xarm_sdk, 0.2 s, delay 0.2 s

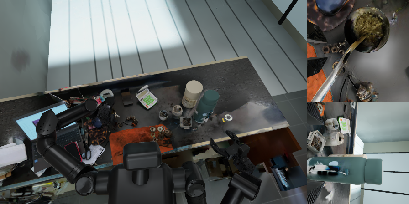R 270 -434 226, 89 39 -24, 41 -91 0, 103. L 399 221 43, 1 0 -100, -17 -99 0, 29. Camera -93 -48 1276, 48 -2 -87, -3 -100 0
right.set_servo_cartesian([270.2, -434.1, 226.1, -179.6, -75.9, 23.6])
right.set_gripper_position(850)
left.set_servo_cartesian([399.0, 220.8, 43.5, 179.9, -0.6, -9.7])
left.set_gripper_position(237)

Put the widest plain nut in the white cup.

left.set_servo_cartesian([394.7, 221.7, 21.6, 178.7, -2.5, 0.2])
left.set_gripper_position(233)
